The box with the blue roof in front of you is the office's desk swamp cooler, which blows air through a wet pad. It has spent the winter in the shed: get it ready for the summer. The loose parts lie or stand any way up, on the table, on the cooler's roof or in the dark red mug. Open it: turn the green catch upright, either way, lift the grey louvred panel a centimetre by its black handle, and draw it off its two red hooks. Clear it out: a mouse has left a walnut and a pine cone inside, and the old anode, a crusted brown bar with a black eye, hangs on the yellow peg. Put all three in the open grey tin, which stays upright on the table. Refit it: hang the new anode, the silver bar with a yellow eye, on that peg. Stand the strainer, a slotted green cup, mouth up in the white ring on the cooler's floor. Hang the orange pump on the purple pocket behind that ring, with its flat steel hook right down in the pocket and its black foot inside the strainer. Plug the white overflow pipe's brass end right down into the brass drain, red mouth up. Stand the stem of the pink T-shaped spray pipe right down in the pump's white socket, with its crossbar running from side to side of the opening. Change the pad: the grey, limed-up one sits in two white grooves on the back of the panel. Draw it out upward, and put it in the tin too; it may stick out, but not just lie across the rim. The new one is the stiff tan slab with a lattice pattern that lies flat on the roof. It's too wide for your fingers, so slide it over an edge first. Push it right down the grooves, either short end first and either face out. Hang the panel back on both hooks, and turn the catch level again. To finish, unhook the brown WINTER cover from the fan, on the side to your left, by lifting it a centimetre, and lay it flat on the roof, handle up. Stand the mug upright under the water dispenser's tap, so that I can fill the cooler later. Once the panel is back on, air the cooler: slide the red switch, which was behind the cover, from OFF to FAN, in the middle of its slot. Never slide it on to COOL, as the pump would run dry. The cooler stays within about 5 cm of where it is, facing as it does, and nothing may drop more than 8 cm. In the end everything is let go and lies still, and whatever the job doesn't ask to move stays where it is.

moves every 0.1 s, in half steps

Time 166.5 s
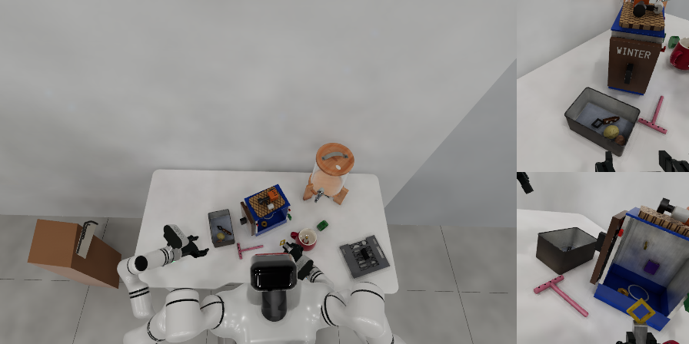C560 R527824352454552572571472565016e592760250 L442809348549576543567499426062e418760263

R451488546502516536490
R451488550502516536490
R450488555503512534490
R446486557504510536490
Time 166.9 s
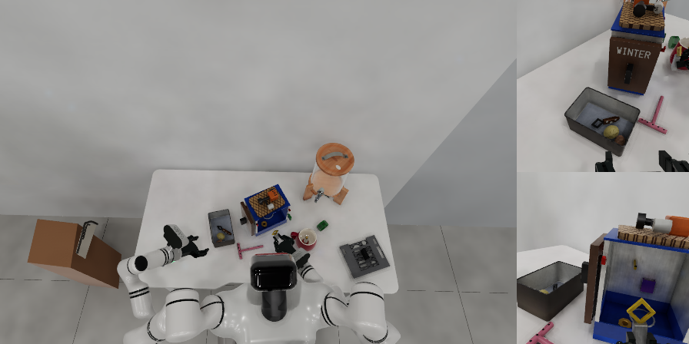C560 R518822362451539578583493556016e589765260 L442809348549576543567499426062e418760263

R468490538503506522490
R472494541501502508490
R472498553501502506490
R469494558501502506490e479514556
